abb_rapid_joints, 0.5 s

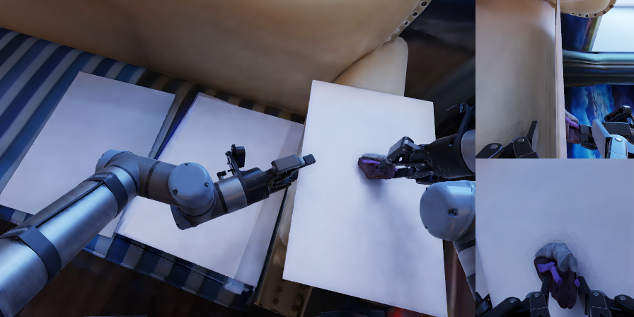R joints -91 -67 -123 -67 112 30, 369 -346 272, 21 37 -91, -44 -79 -42, 36. L joints -107 -99 -123 -140 -38 90, 398 -177 231, 36 -93 -1, 2 -1 100, 64. Camera 122 -2 875, 42 -2 -91, -2 -100 1
T_ROB_R: MoveAbsJ [-91.3,-67.0,-123.4,-67.2,112.0,30.2], vmax, fine, tool0;
T_ROB_R: g_MoveTo 36.1;
T_ROB_L: MoveAbsJ [-107.3,-98.9,-122.6,-140.0,-37.7,89.7], vmax, fine, tool0;
T_ROB_L: g_MoveTo 64.3;

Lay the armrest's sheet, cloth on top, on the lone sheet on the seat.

T_ROB_R: MoveAbsJ [-92.3,-66.6,-121.1,-70.5,112.2,29.0], vmax, fine, tool0;
T_ROB_R: g_MoveTo 87.6;
T_ROB_L: g_MoveTo 63.6;
